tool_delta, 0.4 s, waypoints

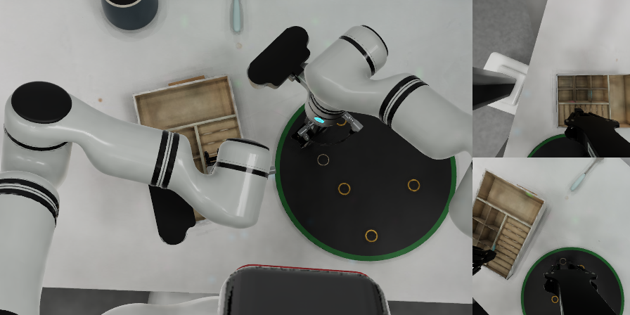R 124 1046 253, 0 100 -1, 74 0 67, 24. L -26 1015 168, -3 99 14, -22 -14 97, 1. Camera 1067, 0 98 20, 100 0 0

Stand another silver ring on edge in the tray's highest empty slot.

R501499500500500500499 L500501501500500500499
